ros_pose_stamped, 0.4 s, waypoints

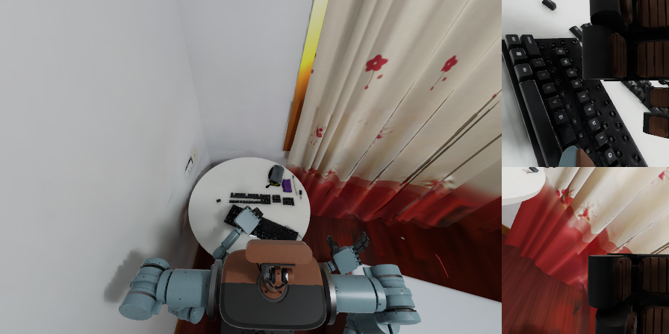R 276 -411 142, 78 1 -62, -4 100 -2, 144, tips -79 -43 124, -125 -203 92, -100 -217 87, -14 -82 62, 6 -92 53. L 398 60 77, 32 22 -92, 91 -33 24, 67, tips -75 70 111, -85 146 115, -63 161 113, -12 82 61, 8 92 54. Camera -103 67 1176, 64 1 -77, 3 -100 1
right_pose: {position: {x: 0.2764, y: -0.4107, z: 0.1417}, orientation: {x: -0.022, y: 0.900, z: -0.003, w: 0.435}}
right_gripper: {position: 0.1442}
right_thumb: {thumb_x: -0.0786, thumb_y: -0.0425, thumb_z: 0.1237}
right_index: {index_x: -0.1250, index_y: -0.2034, index_z: 0.0923}
right_middle: {middle_x: -0.1004, middle_y: -0.2169, middle_z: 0.0866}
right_ring: {ring_x: -0.0142, ring_y: -0.0818, ring_z: 0.0617}
right_little: {little_x: 0.0055, little_y: -0.0918, little_z: 0.0527}
left_pose: {position: {x: 0.3976, y: 0.0604, z: 0.0767}, orientation: {x: 0.790, y: 0.580, z: 0.196, w: 0.007}}
left_gripper: {position: 0.0671}
left_thumb: {thumb_x: -0.0746, thumb_y: 0.0700, thumb_z: 0.1108}
left_index: {index_x: -0.0854, index_y: 0.1463, index_z: 0.1154}
left_middle: {middle_x: -0.0630, middle_y: 0.1607, middle_z: 0.1134}
left_ring: {ring_x: -0.0121, ring_y: 0.0822, ring_z: 0.0607}
left_little: {little_x: 0.0083, little_y: 0.0920, little_z: 0.0540}

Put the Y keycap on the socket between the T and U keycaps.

finished: true
